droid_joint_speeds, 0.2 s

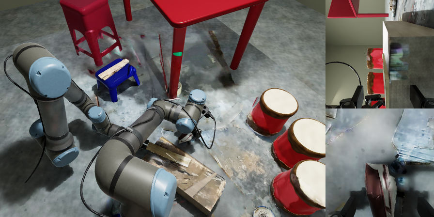R joints -54 -128 -78 -65 91 30, 653 5 62, 0 0 -100, 9 -100 0, 88. L joints -73 -107 -149 -102 -20 -93, 414 28 99, 58 -81 0, 0 0 -100, 68. Camera 260 -400 1034, 29 51 -81, 87 -49 0

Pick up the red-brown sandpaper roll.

[0.01, 0.00, -0.05, 0.05, 0.00, -0.02, 0.00, 0.00, 0.00, 0.00, 0.00, 0.00, 0.00, 0.23]
